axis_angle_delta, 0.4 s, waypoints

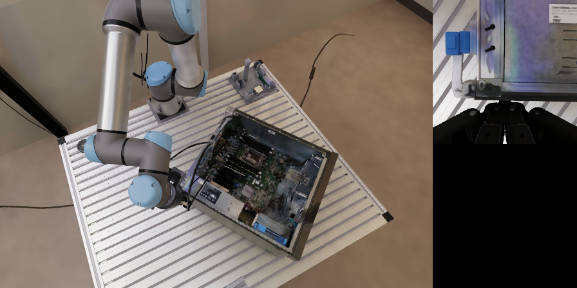R 499 -144 125, -14 23 -96, 85 53 0, 0. Camera 769 -145 997, -41 22 -89, 48 88 0

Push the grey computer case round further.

position: -2.8 2.4 0.0; rotation: 0.01 0.13 -0.99 3.1
